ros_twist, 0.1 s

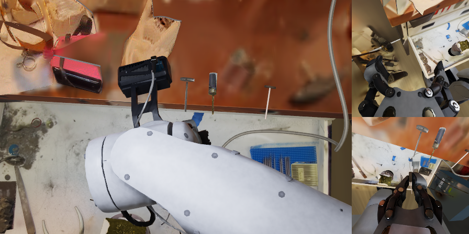R 405 -118 330, 27 -4 -96, 29 -95 12, 7. L 252 442 358, 74 -31 -60, -38 -92 0, 121. Camera 305 -179 998, 20 11 -97, 9 -99 -9

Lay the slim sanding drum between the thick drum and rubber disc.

right_twist: {linear: {x: 0.100, y: -0.087, z: 0.048}, angular: {x: 0.10, y: -0.03, z: -0.30}}
right_gripper: {position: 0.000}
left_twist: {linear: {x: 0.000, y: 0.000, z: 0.000}, angular: {x: 0.00, y: 0.00, z: 0.00}}
left_gripper: {position: 0.121}
